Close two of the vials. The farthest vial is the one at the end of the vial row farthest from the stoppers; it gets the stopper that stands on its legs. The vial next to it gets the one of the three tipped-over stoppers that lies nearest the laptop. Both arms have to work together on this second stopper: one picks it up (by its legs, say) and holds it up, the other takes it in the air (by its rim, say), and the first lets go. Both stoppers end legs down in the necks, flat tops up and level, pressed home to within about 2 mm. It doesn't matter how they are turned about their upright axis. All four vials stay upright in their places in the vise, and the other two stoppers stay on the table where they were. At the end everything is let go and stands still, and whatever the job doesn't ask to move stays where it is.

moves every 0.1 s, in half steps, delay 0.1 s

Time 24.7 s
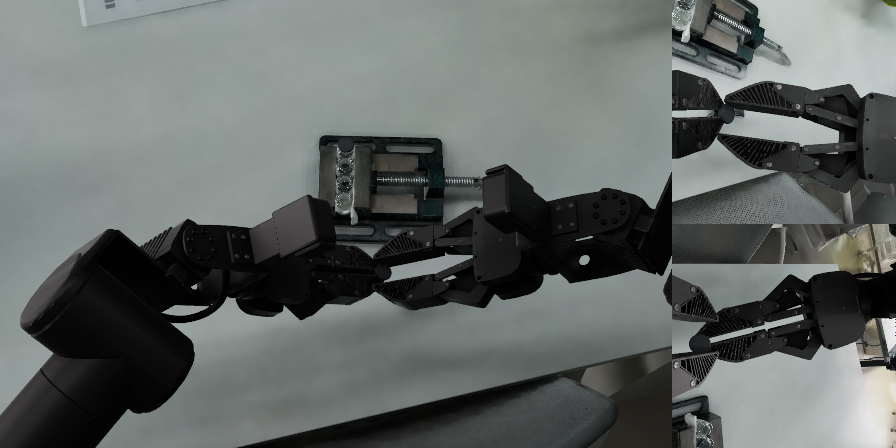C572 R512740316417556498505511599027e632677269 L512744316573567514519500402008e424692233

R502500500500500500485
R502500500500500500488
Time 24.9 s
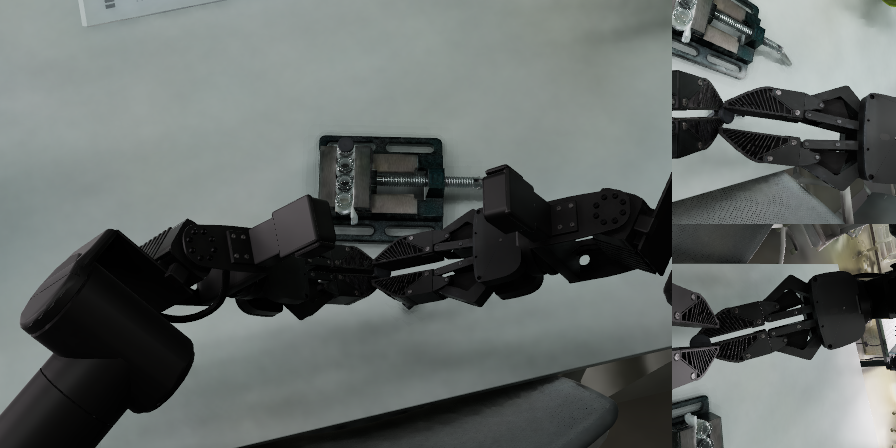C572 R512740316417556498505511599015e632677269 L512744316573567514519500402008e424692233

R500500500500500500490
R500500500500500500494
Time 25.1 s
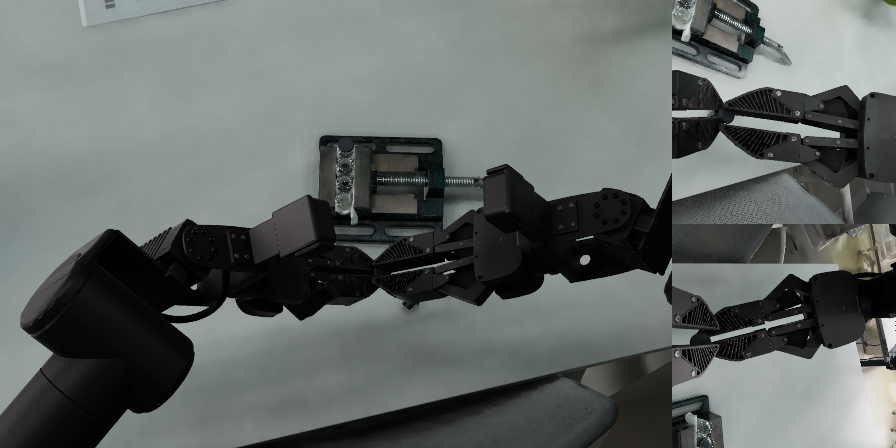C572 R512740316417556498505511599015e633677269 L512744316573567514519500402008e424692233

R500500500500500500494
R500500500500500500494
